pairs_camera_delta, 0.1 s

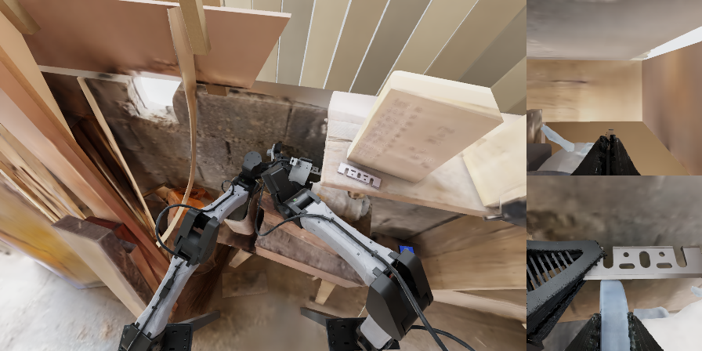R 128 5 713, 38 -39 84, 91 32 -26, 16. L 136 -42 769, 98 -18 5, -5 -51 -86, 4. Camera 785, 1 -50 -87

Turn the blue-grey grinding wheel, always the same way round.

R: position x=-1 y=+7 z=-11 rotation rx=+0.1 ry=-1.6 rz=-0.1 grip=-2 | L: position x=+0 y=+1 z=+4 rotation rx=-0.3 ry=-0.6 rz=-0.1 grip=-4
